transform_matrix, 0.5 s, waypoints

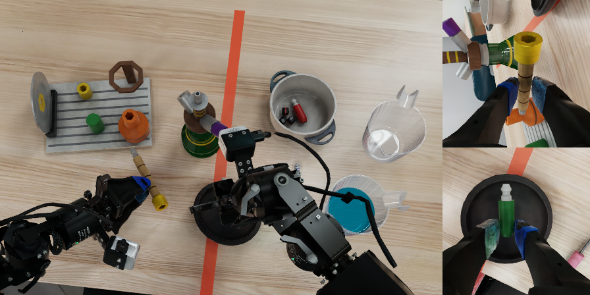R 246 -24 71, 15 27 -95, 40 -90 -19, 13. L 247 110 79, 63 -66 -41, -37 20 -90, 13. Camera 58 -32 897, 31 4 -95, 12 -99 0
right matrix: 0.906 0.396 0.147 0.246 0.349 -0.898 0.270 -0.024 0.239 -0.193 -0.952 0.071; gripper: 0.013
left matrix: -0.684 -0.375 0.626 0.247 -0.719 0.203 -0.665 0.110 0.122 -0.905 -0.408 0.079; gripper: 0.013

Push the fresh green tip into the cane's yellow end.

right matrix: 0.894 0.447 -0.015 0.198 0.418 -0.824 0.383 0.017 0.159 -0.348 -0.924 0.093; gripper: 0.000
left matrix: -0.687 -0.374 0.623 0.246 -0.716 0.201 -0.668 0.109 0.125 -0.905 -0.406 0.079; gripper: 0.000
